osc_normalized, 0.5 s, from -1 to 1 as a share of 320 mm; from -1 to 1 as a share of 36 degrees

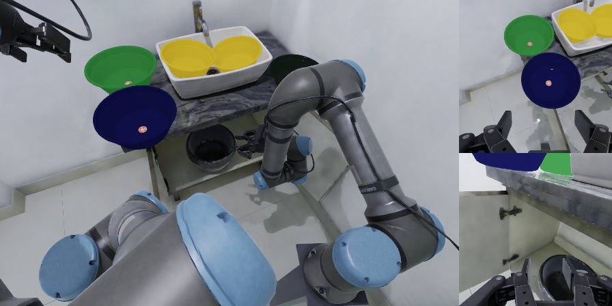R 544 -70 713, 39 83 -40, 92 -36 17, 48. L 374 369 1237, 49 1 -87, 0 -100 -1, 88. Camera -108 4 1555, 58 -4 -82, -4 -100 3

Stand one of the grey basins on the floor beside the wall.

[0.217, -0.075, -0.382, 0.167, 0.078, -0.173, -0.09, 0.000, 0.000, 0.000, 0.000, 0.000, 0.000, -1.00]
